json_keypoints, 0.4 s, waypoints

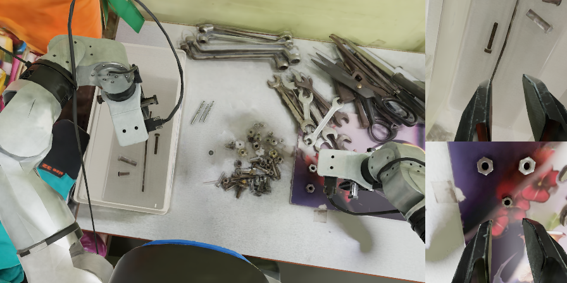R 239 -245 57, 0 14 -99, 100 -5 -1, 25. L 288 172 115, -15 -6 -99, -40 92 1, 24. Camera 98 -2 722, 26 4 -96, 14 -99 0
{"right": {"points": [239.5, -261.7, 176.0, 216.8, -243.9, 57.4, 261.7, -246.2, 57.0]}, "left": {"points": [305.3, 179.0, 233.1, 279.1, 192.3, 114.7, 296.7, 152.0, 114.4]}}

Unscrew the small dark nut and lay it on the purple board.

{"right": {"points": [239.7, -261.6, 176.0, 216.6, -243.7, 57.4, 262.2, -246.1, 56.9]}, "left": {"points": [303.6, 178.2, 282.9, 275.0, 190.2, 164.8, 292.4, 149.2, 164.8]}}
